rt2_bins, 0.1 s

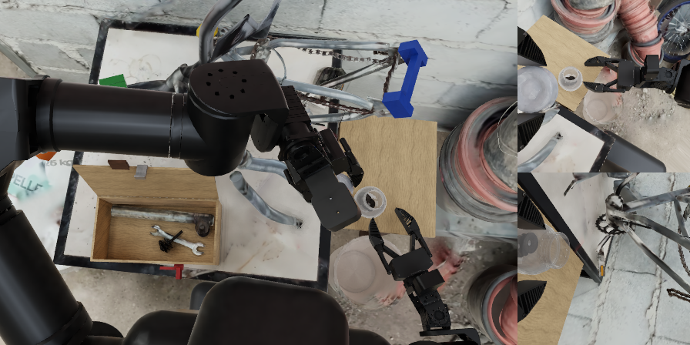R 295 -265 74, 88 42 -20, 45 -89 11, 55. L 299 -106 340, -13 -42 -90, -50 81 -31, 51. Camera 155 13 1051, 22 2 -98, 9 -100 0

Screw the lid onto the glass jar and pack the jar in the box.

0 125 129 121 131 134 119 106 128 128 128 128 128 128 228
